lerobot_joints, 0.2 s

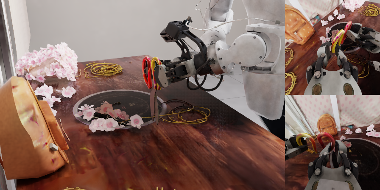R joints -93 -65 42 -102 -53 39 -31, 392 -87 149, 100 7 2, 7 -97 -25, 12. L joints 79 -56 -50 -114 68 -6 -24, 392 17 165, 60 -69 -40, -78 -62 -9, 13. Camera 747 725 438, -36 -85 -38, -92 39 0
{"right_j1.pos": -93.1, "right_j2.pos": -65.5, "right_j3.pos": 42.0, "right_j4.pos": -102.0, "right_j5.pos": -52.6, "right_j6.pos": 38.5, "right_j7.pos": -31.0, "right_grip.pos": 10, "left_j1.pos": 79.1, "left_j2.pos": -56.0, "left_j3.pos": -49.6, "left_j4.pos": -113.7, "left_j5.pos": 68.2, "left_j6.pos": -6.4, "left_j7.pos": -23.7, "left_grip.pos": 11}

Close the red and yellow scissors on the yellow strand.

{"right_j1.pos": -92.3, "right_j2.pos": -65.6, "right_j3.pos": 40.8, "right_j4.pos": -102.8, "right_j5.pos": -57.6, "right_j6.pos": 41.4, "right_j7.pos": -27.2, "right_grip.pos": 0, "left_j1.pos": 77.0, "left_j2.pos": -57.1, "left_j3.pos": -48.1, "left_j4.pos": -115.8, "left_j5.pos": 69.9, "left_j6.pos": -5.5, "left_j7.pos": -29.9, "left_grip.pos": 0}
